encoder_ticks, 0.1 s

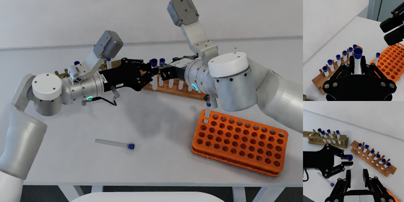R joints 79 35 -67 -108 120 42 -61, 524 -13 282, 68 35 -64, 45 -89 -1, 25. L joints -40 30 29 -87 -31 28 -42, 559 26 225, 46 -85 -23, -88 -48 1, 12. Camera 24 7 878, 56 3 -83, 1 -100 -3
2945,2444,1288,819,3415,2524,1358,25,1593,2392,2382,1054,1700,2366,1570,12

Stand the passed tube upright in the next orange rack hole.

2947,2444,1286,819,3416,2522,1358,25,1589,2383,2391,1051,1704,2370,1574,0
